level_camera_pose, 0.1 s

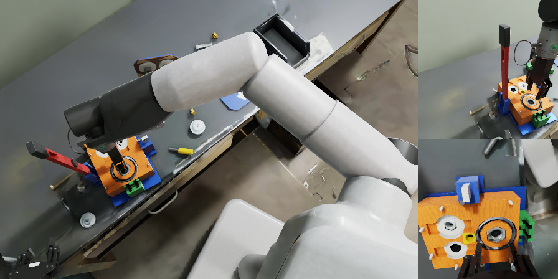R -239 855 224, -3 99 -10, 43 -8 -90, 41. L -358 735 5, -16 50 85, 98 0 19, 38. Camera 965, 0 95 32, 100 0 0
R440714306497599490543492410041 L410684251484550585598500519038

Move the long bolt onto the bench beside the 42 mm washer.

R440707313485595471529476407041 L410684251484550585598500519037
